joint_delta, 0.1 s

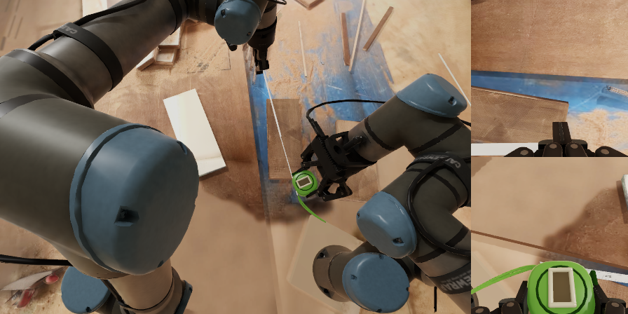R joints -55 -54 -135 -77 116 285, 218 -172 203, -20 42 -89, 94 35 -5, 58. L joints -110 -115 -80 -73 85 -120, 577 -67 196, 1 -7 -100, 98 17 -1, 1. Camera 74 -1 761, 36 1 -93, 1 -100 0

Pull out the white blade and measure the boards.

R517488491527500515460 L514506484509500506499
